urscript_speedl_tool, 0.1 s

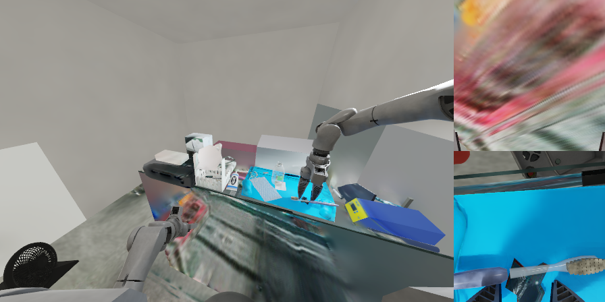R 391 472 487, 0 100 0, -89 0 45, 42. L -236 694 501, -1 76 65, 100 0 0, 119. Base. Camera 490, 0 41 91, 100 0 0

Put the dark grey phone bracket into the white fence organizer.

speedl(in_tool([0.000, 0.000, 0.000, 0.00, 0.00, 0.00]), a=5) # right
rq_move(179) # right
speedl(in_tool([0.000, 0.000, 0.000, 0.00, 0.00, 0.00]), a=5) # left
rq_move(2) # left
set_base([0.000, 0.000, 0.00])
